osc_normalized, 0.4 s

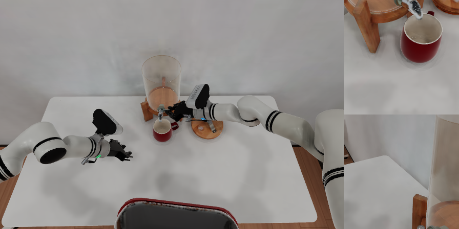R 507 -39 166, 44 70 -56, 84 -54 -1, 17. L 362 144 136, 27 -32 -91, -77 -64 0, 32. Camera 92 -3 817, 52 -6 -85, -9 -100 1

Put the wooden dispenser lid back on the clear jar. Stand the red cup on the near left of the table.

[-0.048, -0.198, 0.110, 0.003, 0.000, -0.017, 0.00, 0.000, 0.000, 0.000, 0.000, 0.000, 0.000, -0.10]
